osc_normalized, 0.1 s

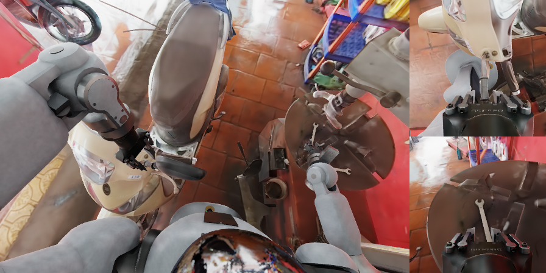R 484 -450 48, 71 -28 -64, -42 -91 -6, 31. L 209 205 414, -17 -15 -97, 91 -40 -10, 36. Camera 95 34 962, 36 4 -93, 12 -99 0

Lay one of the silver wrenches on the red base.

[0.000, 0.000, 0.000, 0.000, 0.000, 0.000, 0.37, 0.017, 0.008, 0.030, -0.010, -0.017, -0.002, 0.25]
